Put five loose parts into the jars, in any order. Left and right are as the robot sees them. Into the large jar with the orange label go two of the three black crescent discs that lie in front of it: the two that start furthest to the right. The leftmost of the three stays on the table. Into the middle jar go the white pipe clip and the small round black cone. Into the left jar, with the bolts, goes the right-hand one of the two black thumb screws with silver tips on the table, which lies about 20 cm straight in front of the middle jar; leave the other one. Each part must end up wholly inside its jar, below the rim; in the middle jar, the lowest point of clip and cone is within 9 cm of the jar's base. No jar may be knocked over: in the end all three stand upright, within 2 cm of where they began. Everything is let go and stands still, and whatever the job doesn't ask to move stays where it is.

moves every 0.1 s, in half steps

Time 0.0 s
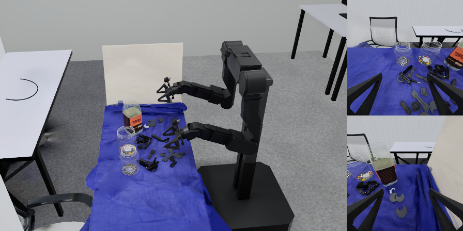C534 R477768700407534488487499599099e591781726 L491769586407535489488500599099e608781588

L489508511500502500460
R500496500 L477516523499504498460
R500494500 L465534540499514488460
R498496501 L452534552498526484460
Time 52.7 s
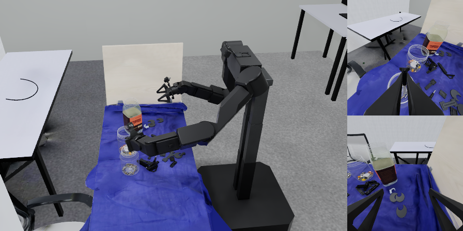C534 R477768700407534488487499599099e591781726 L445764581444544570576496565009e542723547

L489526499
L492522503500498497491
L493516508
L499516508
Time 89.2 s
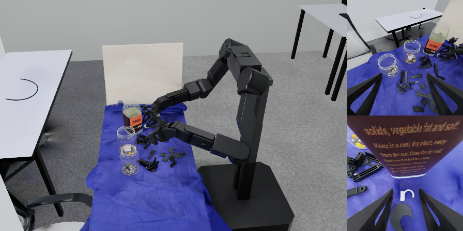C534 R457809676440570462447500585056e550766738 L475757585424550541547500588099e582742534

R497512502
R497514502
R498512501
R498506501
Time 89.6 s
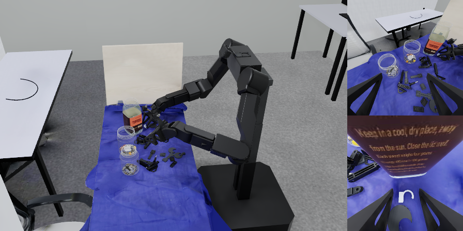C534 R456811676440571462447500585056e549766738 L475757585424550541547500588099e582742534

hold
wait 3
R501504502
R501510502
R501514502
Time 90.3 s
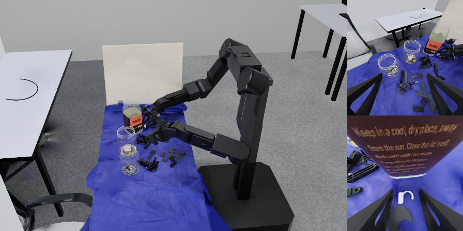C534 R456811676440570462447500585056e549766737 L475757585424550541547500588099e582742534

R504516502
R503510500500498497494
R503506500500500497494
R501502502500500500488
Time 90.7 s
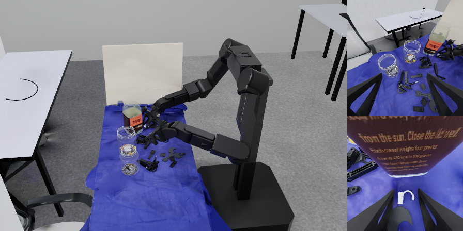C534 R456813676440571462446500584048e549766737 L475757585424550541547500588099e582742534

R503502500500500500488
R503502500500500500488
R503502500500500500488
R503502500499500498488
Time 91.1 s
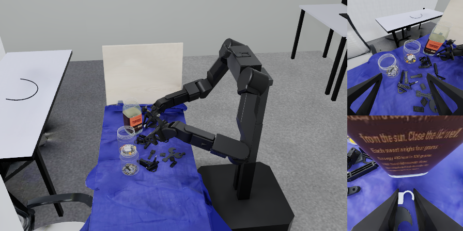C534 R456813676440571462446500584031e549766737 L475757585424550541547500588099e582742534

R503502500499500498488
R501502502500500500494
R501502502500500500494
R502492503500500500494
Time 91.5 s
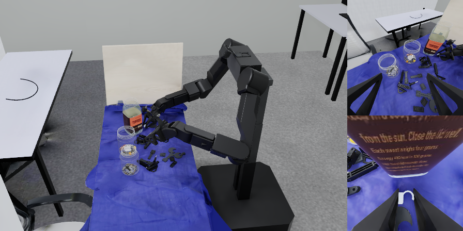C534 R456813676440571462446500584030e549766737 L475757585424550541547500588099e582742534

R502482503500500500504
R504462505
R505442504
R503434508
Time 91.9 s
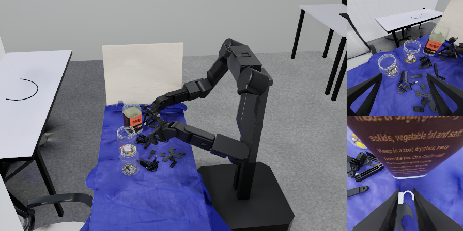C534 R457806676441572462446500584030e549766738 L475757585424550541547500588099e582742534

R507440512
R508466507
R506486505
R508500507
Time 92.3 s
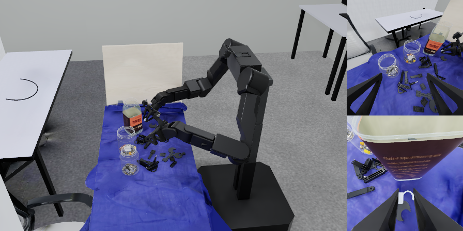C534 R457800676440571462446500584030e549765740 L475757585424550541547500588099e582742534

R508502507
R505500506
R502500506
R501498504
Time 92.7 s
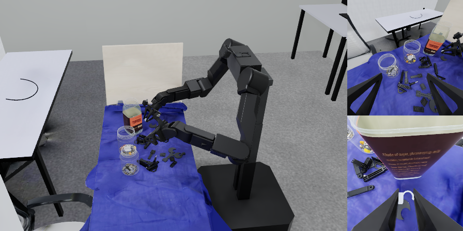C534 R458800677440571462446500584030e550766740 L475757585424550541547500588099e582742534

hold
hold
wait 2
R506484495
R511468491
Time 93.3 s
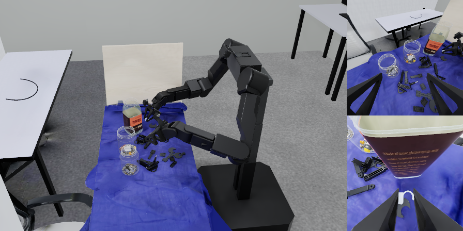C534 R459799677441571463446500584030e550766740 L475757585424550541547500588099e582742534

R525446463500500500500
R535436438
R531430403498496501500
R526432379497494500500
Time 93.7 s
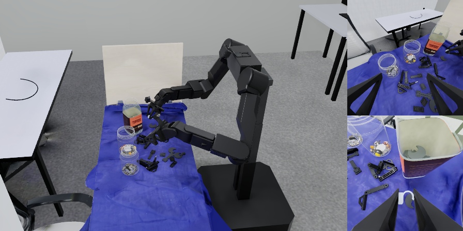C534 R465790668443575466449500586030e550767736 L475757585424550541547500588099e582742534

R499438390498494501500
R470432412496496505500
R458438429501500504500
R457458435
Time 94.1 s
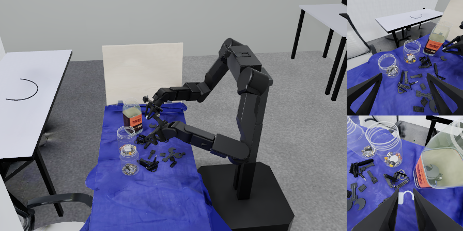C534 R462779653443574464448501585030e542766724 L475757585424550541547500588099e582742534

R455466429503498498500
R452468434
R463474458
R465480458503500498500
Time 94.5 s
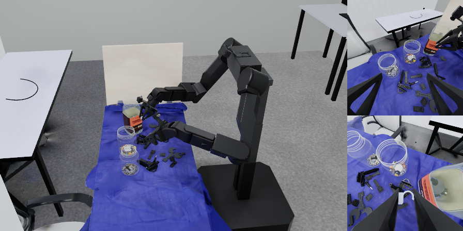C534 R456774643444575465447501585030e533761714 L475757585424550541547500588099e582742534

R458482452
R446466433504502499500
R464470450
R466482453
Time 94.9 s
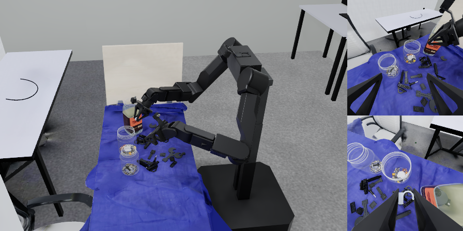C534 R449770634444576466448501586030e526755705 L475757585424550541547500588099e582742534

R459490451503500498500
R450482438505500496500
R465474448
R470490458e466450466
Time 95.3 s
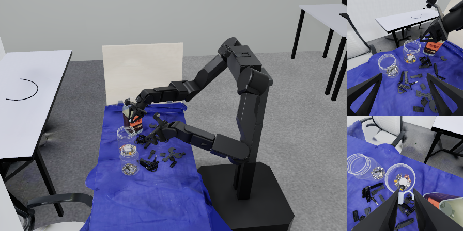C534 R442768626445576466449501586030e521748697 L475757585424550541547500588099e582742534

R471506462505500496500e467450467
R467508467509500498500
R471492462
R480494467504500499500
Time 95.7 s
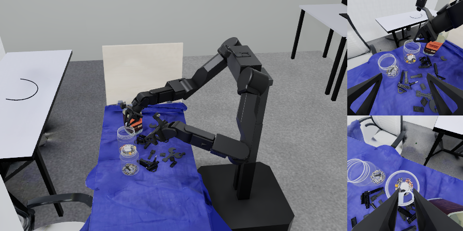C534 R437770621446577468449500586030e517742692 L475757585424550541547500588099e582742534

R487498480
R488496481e481464485
R487496480e480462487
R481494489507498502500
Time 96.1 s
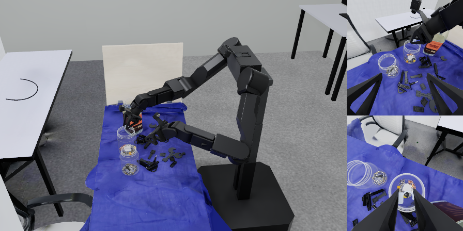C534 R435771618447578468449501586030e515737689 L475757585424550541547500588099e582742534

R483496491
R488496481
R492494476
R491490485
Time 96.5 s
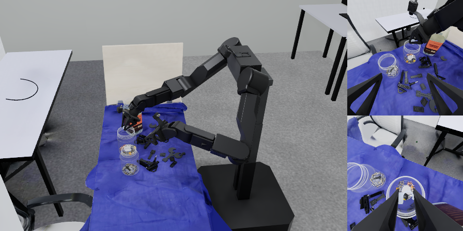C534 R433773616447579469449500586030e514735687 L475757585424550541547500588099e582742534

R493488490
R495488494
R495486491
R495486491
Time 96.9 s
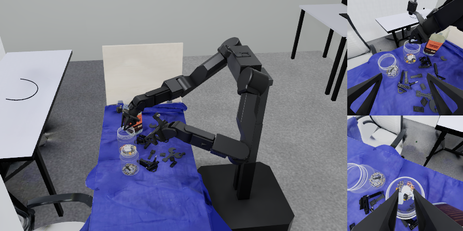C534 R433772616447579469449500586030e513734687 L475757585424550541547500588099e582742534

R498488491
R501494494
R500498497
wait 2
R500512500502496499500
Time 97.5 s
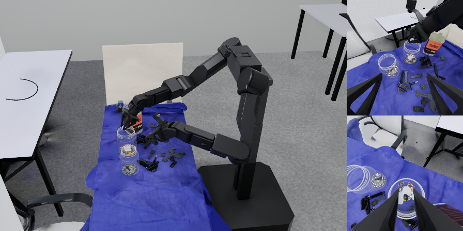C534 R433771615447579468448500586030e513733686 L475757585424550541547500588099e582742534

R500528500502492499500
R500540503503492498500
R500544507505494496500
R501526504503498498514
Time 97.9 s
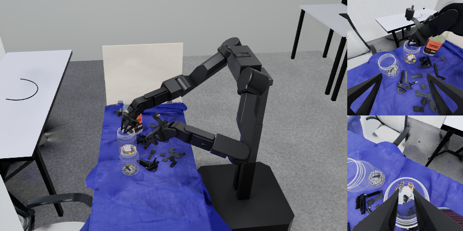C534 R433778615449580467444499583032e513732685 L475757585424550541547500588099e582742534

R500510503502500499514
R500498497500498500510
hold
hold
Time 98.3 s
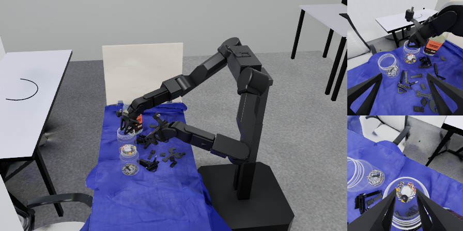C534 R433778615450580467444499583043e513732685 L475757585424550541547500588099e582742534

hold
R501486502498504501500
R500470503498508501500
R512456503496504505500e500514530
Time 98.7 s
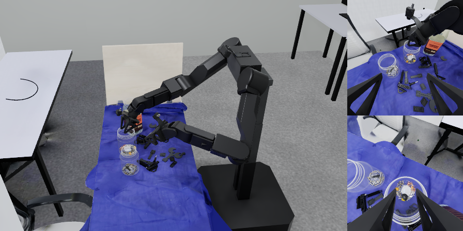C534 R433775615449580469447500585043e513733687 L475757585424550541547500588099e582742534

R526456510495500506500
R539458528491498517540
R553474540486500521540
R555486528488496517540
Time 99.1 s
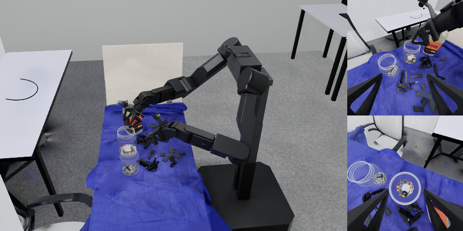C534 R439767620441573465448500586082e516741697 L475757585424550541547500588099e582742534

R558470526486496521524
R563452532484500528512
R556468527487498520500e531542557
R538496516495498506500e515520536
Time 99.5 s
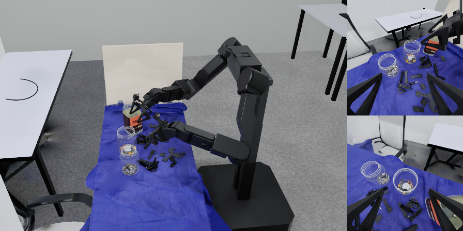C534 R448760625432562460449500586099e522750707 L475757585424550541547500588099e582742534

R520494510
R517490509
R517494515
R517500515500500503500
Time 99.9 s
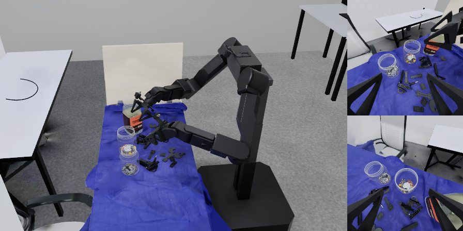C534 R450757626432560458448500586099e522750708 L475757585424550541547500588099e582742534

R511506511
R510514510
R509514508
R507514510
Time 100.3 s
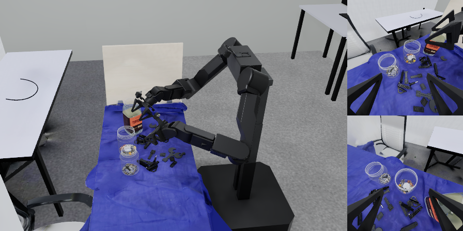C534 R451757626431559458448500585099e522751709 L475757585424550541547500588099e582742534

R507514510
R505510509
R502504503
hold
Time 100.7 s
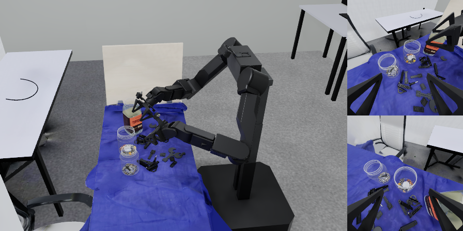C534 R451758627431560459448500586099e523752710 L475757585424550541547500588099e582742534

hold
hold
hold
hold
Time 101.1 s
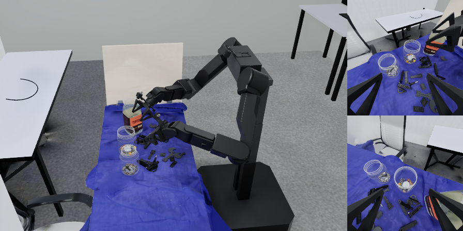C534 R452759627431560459448500586099e523752710 L475757585424550541547500588099e582742534

hold
hold
hold
hold
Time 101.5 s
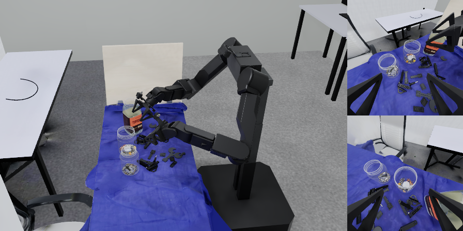C534 R452759627431560459448500586099e523752710 L475757585424550541547500588099e582742534

hold
hold
hold
hold
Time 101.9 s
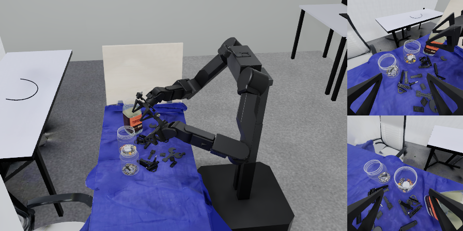C534 R452759627431560459448500586099e523752710 L475757585424550541547500588099e582742534

done
